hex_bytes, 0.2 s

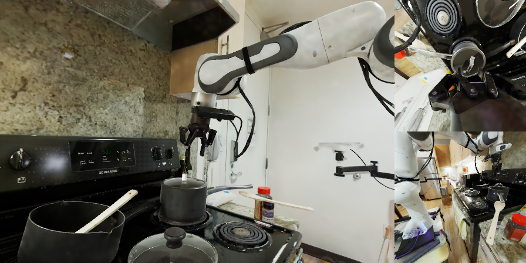R -6 64 733, -10 98 19, -90 -1 -44, 54. Camera 295, 0 -2 100, 100 -5 0

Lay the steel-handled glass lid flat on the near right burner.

78786B933871855A12755
